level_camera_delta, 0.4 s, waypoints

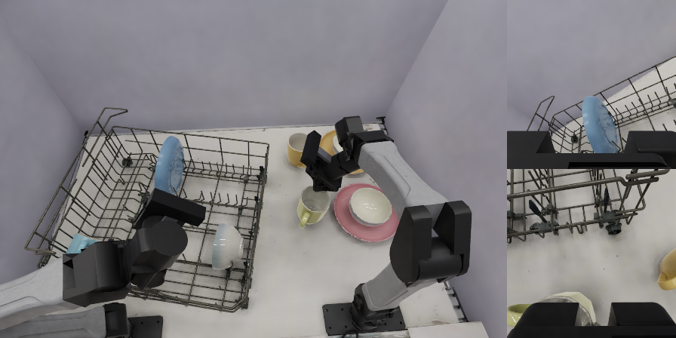R 180 723 435, -55 82 15, 30 2 95, 3. L -200 554 303, -3 21 98, 83 55 -9, 23. Camera 844, 0 82 57, 100 0 0

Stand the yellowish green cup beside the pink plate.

R499515503501501501497 L500500500500500500499
